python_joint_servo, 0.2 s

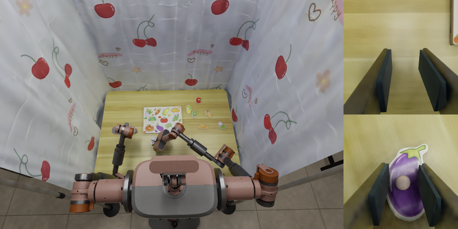R joints 135 -103 -142 -68 36 77 -15, 385 131 20, 17 46 -87, 94 -35 0, 27. L joints -96 -100 116 -123 16 114 -17, 448 308 91, 34 0 -94, 0 -100 0, 25. Camera -122 6 1382, 48 0 -88, -2 -100 -1
right.servo_j([2.354, -1.792, -2.471, -1.186, 0.621, 1.342, -0.254])
right.gripper.move(0.027)
left.servo_j([-1.677, -1.740, 2.022, -2.146, 0.285, 1.982, -0.295])
left.gripper.move(0.025)

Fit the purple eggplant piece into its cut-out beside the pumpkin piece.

right.gripper.move(0.026)
left.gripper.move(0.026)
